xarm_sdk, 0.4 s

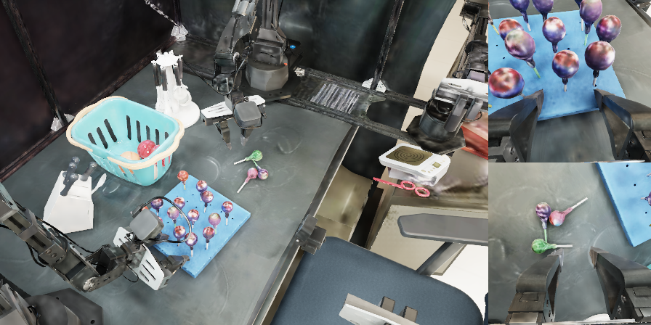R -91 -95 98, -20 18 -96, 60 80 2, 32. L -90 189 24, -25 -79 -56, -95 31 -2, 63. Camera -426 516 782, 31 -60 -73, -89 -46 1
right.set_servo_cartesian([-90.6, -94.9, 97.6, 178.9, -15.5, 143.2])
right.set_gripper_position(436)
left.set_servo_cartesian([-90.0, 189.0, 24.3, -178.3, -55.6, -109.5])
left.set_gripper_position(850)

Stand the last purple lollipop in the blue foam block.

right.set_servo_cartesian([-93.8, -104.6, 96.7, 179.9, -9.6, 149.7])
right.set_gripper_position(421)
left.set_servo_cartesian([-85.3, 195.6, 13.5, -178.8, -52.9, -108.2])
